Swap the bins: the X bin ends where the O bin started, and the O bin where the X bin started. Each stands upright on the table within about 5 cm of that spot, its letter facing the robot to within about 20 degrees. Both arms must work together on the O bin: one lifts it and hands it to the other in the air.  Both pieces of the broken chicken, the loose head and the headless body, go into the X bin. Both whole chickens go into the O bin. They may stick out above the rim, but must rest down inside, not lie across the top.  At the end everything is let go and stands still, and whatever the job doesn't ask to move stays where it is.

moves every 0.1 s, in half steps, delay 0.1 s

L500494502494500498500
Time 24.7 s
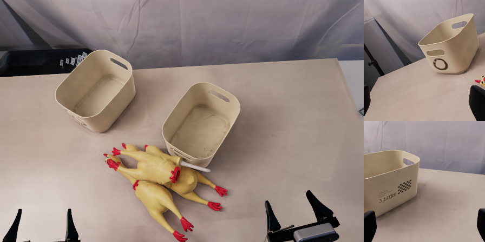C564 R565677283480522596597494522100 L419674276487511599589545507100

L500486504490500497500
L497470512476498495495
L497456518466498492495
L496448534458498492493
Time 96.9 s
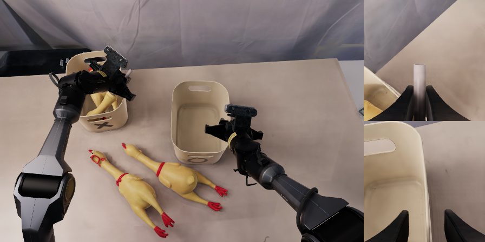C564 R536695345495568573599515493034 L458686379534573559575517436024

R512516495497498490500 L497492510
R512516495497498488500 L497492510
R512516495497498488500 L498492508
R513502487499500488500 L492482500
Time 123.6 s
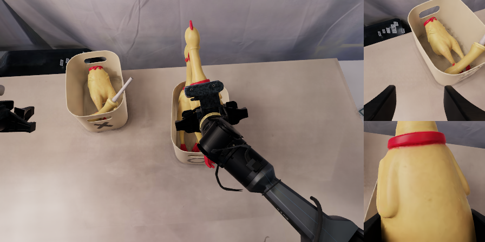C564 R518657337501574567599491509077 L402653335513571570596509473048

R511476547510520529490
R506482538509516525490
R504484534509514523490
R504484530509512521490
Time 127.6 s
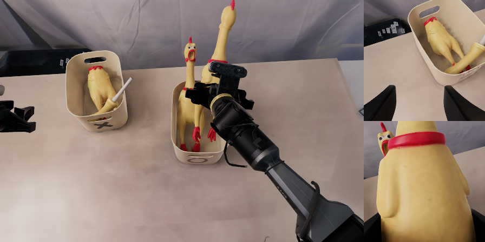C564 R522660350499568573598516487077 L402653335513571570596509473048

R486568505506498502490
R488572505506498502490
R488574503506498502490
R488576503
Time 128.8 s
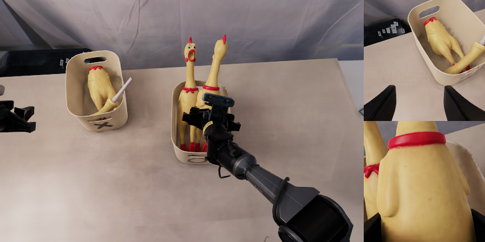C564 R521691351498566575598518487077 L402653335513571570596509473048

R496500498500498500514
R498498496500498500514
R498498496500498500511
hold
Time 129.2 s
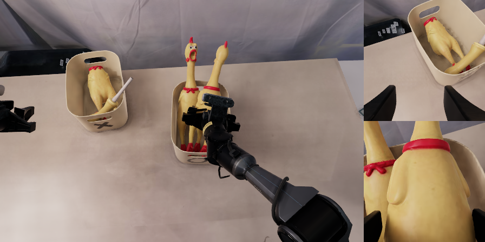C564 R520691351497566576598518488089 L402653335513571570596509473048

hold
hold
hold
R501488488
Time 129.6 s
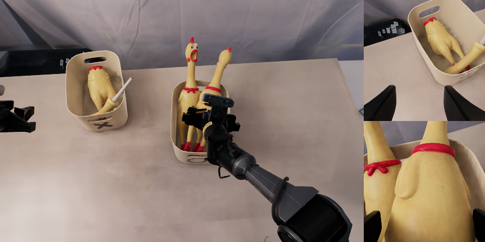C564 R520691351497566575598518488090 L402653335513571570596509473048

R501474480
R504448460
R507428442
R526420429498498498500
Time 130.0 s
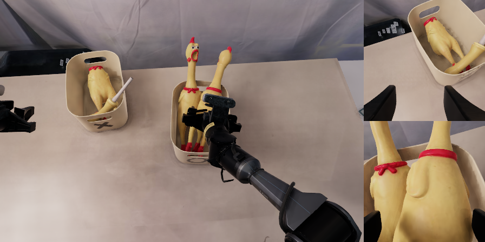C564 R520685348495565576598519490090 L402653335513571570596509473048

R542422426496496494500
R558440433495490490500
R565458439495488490500
R565472447493486490500
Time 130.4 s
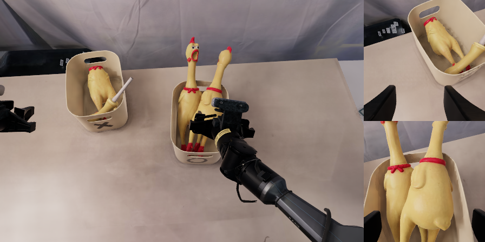C564 R527671335492565575599517496090 L402653335513571570596509473048

R565474449495486490500
R561474447497484490500
R559474449499484490500
R559474447499482490500
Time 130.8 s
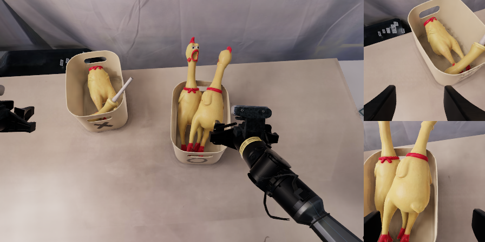C564 R537665327489567574599511505090 L402653335513571570596509473048

R559474445499482490500
R557476445499484490500
R551480449499486490500
R542486456499488490500
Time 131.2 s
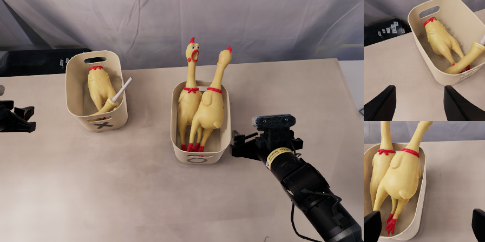C564 R545660320485566573599507513090 L402653335513571570596509473048

R534490464498490492500
R528494469496492494500
R523496473496494496500
R517498479496494498500
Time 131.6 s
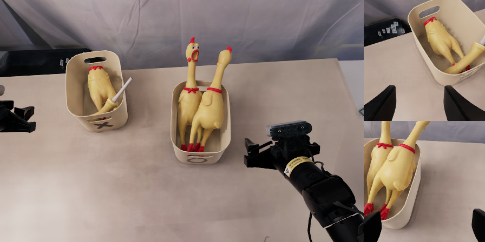C564 R552657314484566573598502520090 L402653335513571570596509473048

R513500483
R511500485496496498500
R513500485
R513500483498498498500
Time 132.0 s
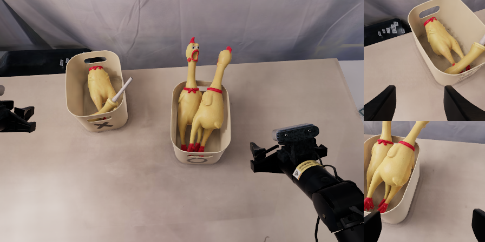C564 R554656312483567573598501522090 L402653335513571570596509473048

R511498485
R507502488
R502504492
R500506496
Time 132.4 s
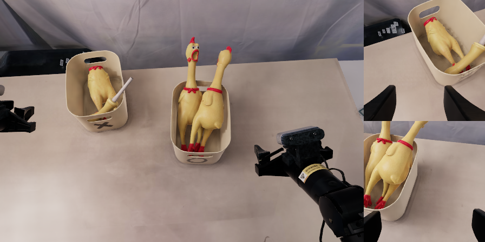C564 R555655310483566573597499523090 L402653335513571570596509473048

R500506496
R500504496
R500504496
R500506496
R500506496
R500504496
R500504498
R500504498
R500504498
R500504498
R500504498
R500504498
R500504498
R500504498
hold
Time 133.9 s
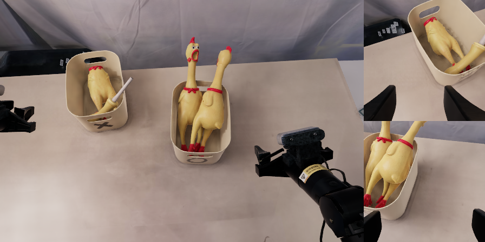C564 R555655310483567572597500523090 L402653335513571570596509473048

hold
hold
hold
hold
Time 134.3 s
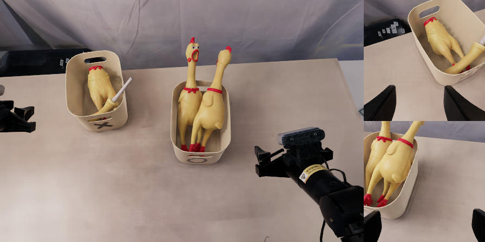C564 R555655310483567572597500523090 L402653335513571570596509473048

hold
hold
hold
hold
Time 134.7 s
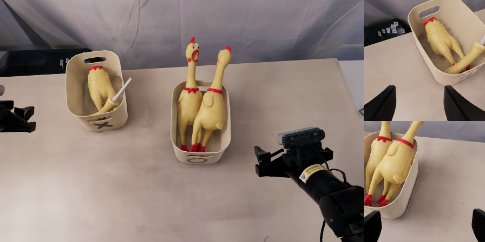C564 R555655310483567572597500523090 L402653335513571570596509473048

hold
hold
hold
hold
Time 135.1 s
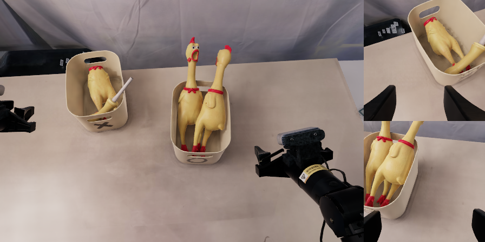C564 R555655310483567572597500523090 L402653335513571570596509473048

hold
hold
hold
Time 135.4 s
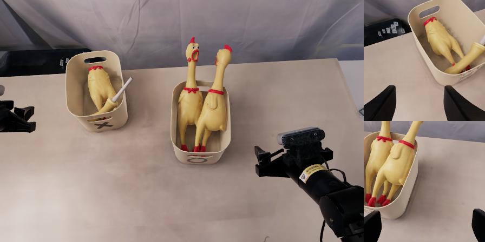C564 R555655310483567572597500523090 L402653335513571570596509473048

hold
hold
hold
hold
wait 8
done
